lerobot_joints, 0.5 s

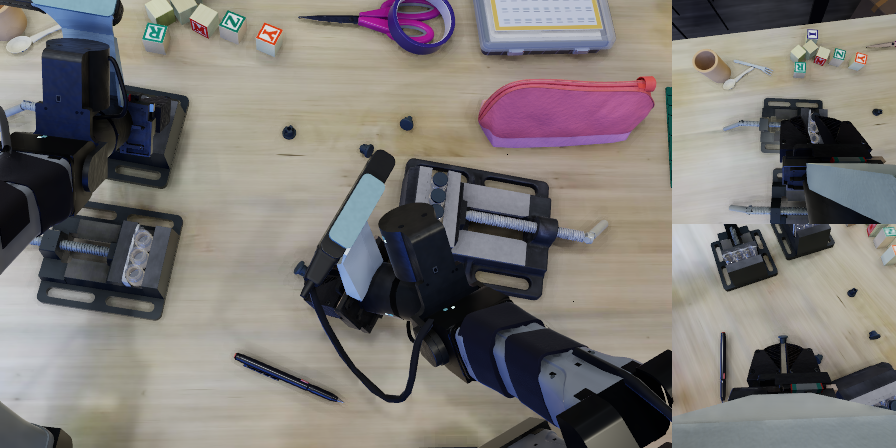R joints 27 81 21 10 -25 -24, 240 -32 26, 33 65 -68, 88 -48 -3, 10. L joints -7 99 53 -1 1 1, 450 189 70, 68 -9 -73, -14 -99 -1, 31. Camera 8 -2 859, 33 -7 -94, -1 -100 7
{"right_j1.pos": 27.1, "right_j2.pos": 81.0, "right_j3.pos": 21.1, "right_j4.pos": 10.5, "right_j5.pos": -25.1, "right_j6.pos": -23.8, "right_grip.pos": 10, "left_j1.pos": -7.2, "left_j2.pos": 98.5, "left_j3.pos": 53.2, "left_j4.pos": -1.1, "left_j5.pos": 0.8, "left_j6.pos": 0.9, "left_grip.pos": 32}

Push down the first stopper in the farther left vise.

{"right_j1.pos": 27.7, "right_j2.pos": 74.4, "right_j3.pos": 22.1, "right_j4.pos": 22.3, "right_j5.pos": -31.8, "right_j6.pos": -12.5, "right_grip.pos": 0, "left_j1.pos": -7.3, "left_j2.pos": 91.4, "left_j3.pos": 51.4, "left_j4.pos": 0.2, "left_j5.pos": 2.5, "left_j6.pos": 0.0, "left_grip.pos": 33}
